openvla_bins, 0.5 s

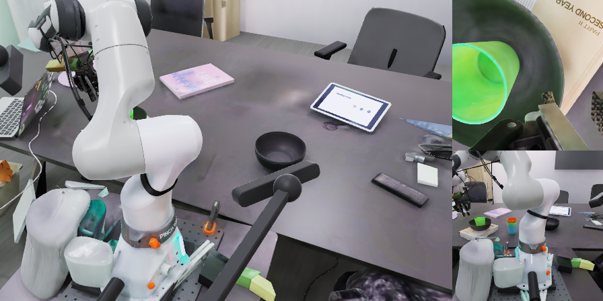R -460 -187 1460, 23 83 51, -89 -4 46, 33. Camera 899, 0 -80 -61

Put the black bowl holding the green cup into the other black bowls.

129 128 128 129 127 129 95
